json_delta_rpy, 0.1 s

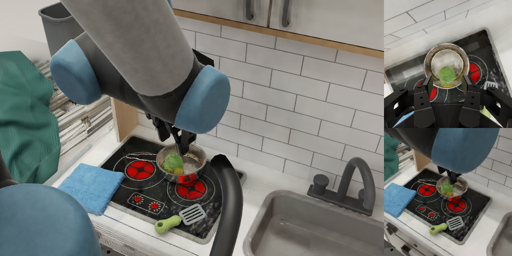R 383 50 93, 17 -5 -98, -42 -91 -2, 46. Camera -151 -222 581, 73 32 -61, 40 -92 0

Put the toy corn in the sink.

{"arm": {"position": {"x": 1.0, "y": -0.4, "z": -0.3}}}
